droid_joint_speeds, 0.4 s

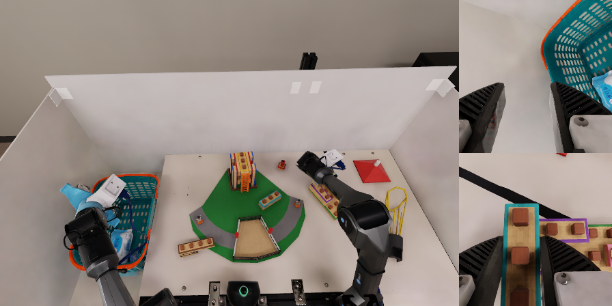R joints 13 115 -85 -41 63 97, 443 -318 83, 27 -54 -80, -89 -46 1, 31. L joints 34 59 -60 0 43 72, 267 476 282, 64 46 -61, -29 -60 -75, 43. Camera -80 70 905, 63 0 -78, -2 -100 -1

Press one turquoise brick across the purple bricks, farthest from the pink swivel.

[0.00, -0.02, 0.09, -0.02, -0.07, 0.07, 1.00, 0.00, 0.00, 0.00, 0.00, 0.00, 0.00, 0.53]
